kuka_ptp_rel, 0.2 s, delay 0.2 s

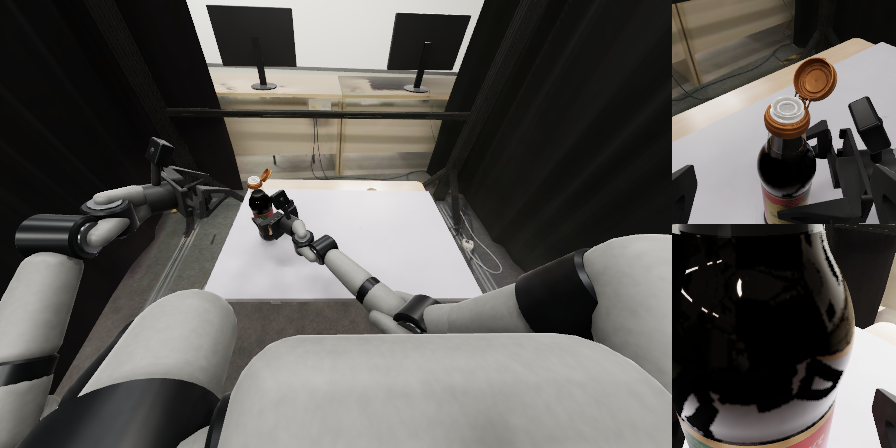R joints -3 -13 -38 -72 -7 -2 -14, 566 254 103, 59 80 -8, 80 -60 0, 89. L joints 30 54 56 -132 57 33 -49, 485 324 264, 75 -61 -26, -63 -78 0, 89. Torso joints 523. Base. Camera 68 55 572, 69 -3 -72, -2 -100 3

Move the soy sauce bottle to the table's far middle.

R: PTP_REL {A1 -0.05, A2 -0.10, A3 -0.30, A4 -0.03, A5 -0.01, A6 0.06, A7 0.03}
R: GRIP(34.0)
L: GRIP(90.0)
